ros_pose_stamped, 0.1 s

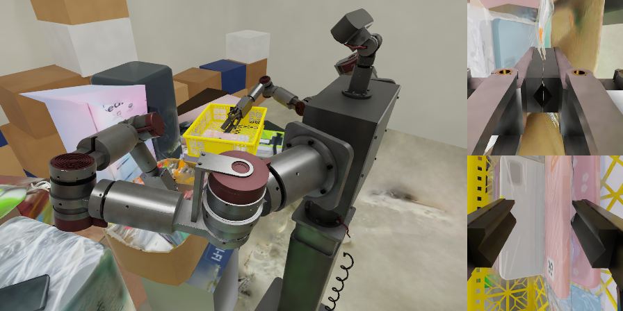R 522 -194 72, 10 87 -48, 19 -49 -85, 46. L 349 286 15, -23 -20 -95, -93 -24 27, 0. Camera -179 703 704, 48 -67 -56, -81 -58 0
right_pose: {position: {x: 0.5224, y: -0.1945, z: 0.0717}, orientation: {x: -0.859, y: -0.055, z: -0.093, w: 0.501}}
right_gripper: {position: 0.0456}
left_pose: {position: {x: 0.3490, y: 0.2859, z: 0.0146}, orientation: {x: 0.788, y: -0.596, z: -0.029, w: 0.151}}
left_gripper: {position: 0.0003}

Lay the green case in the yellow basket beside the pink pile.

right_pose: {position: {x: 0.5240, y: -0.1894, z: 0.1033}, orientation: {x: -0.858, y: -0.051, z: -0.096, w: 0.501}}
right_gripper: {position: 0.0564}
left_pose: {position: {x: 0.3568, y: 0.2868, z: 0.0726}, orientation: {x: 0.790, y: -0.594, z: -0.026, w: 0.150}}
left_gripper: {position: 0.0000}
